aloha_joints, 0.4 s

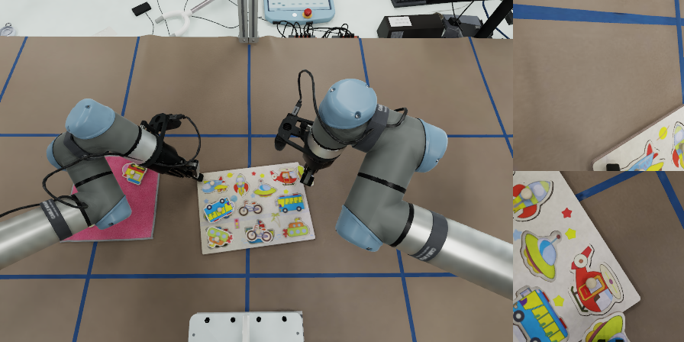R joints 34 -57 92 -86 112 1, 458 -166 63, 0 -1 -100, 90 -44 0, 12. L joints -37 -123 -68 -153 -130 -72, 461 132 19, -9 -52 -85, -14 -84 53, 0. Camera 228 -19 692, 35 -1 -94, -1 -100 1
[-0.646, -2.146, -1.183, -2.669, -2.272, -1.259, 0.00, 0.592, -0.988, 1.610, -1.506, 1.959, 0.015, 0.14]

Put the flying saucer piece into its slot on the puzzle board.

[-0.646, -2.146, -1.183, -2.669, -2.272, -1.259, 0.00, 0.507, -0.839, 1.523, -1.541, 1.909, -0.861, 0.00]
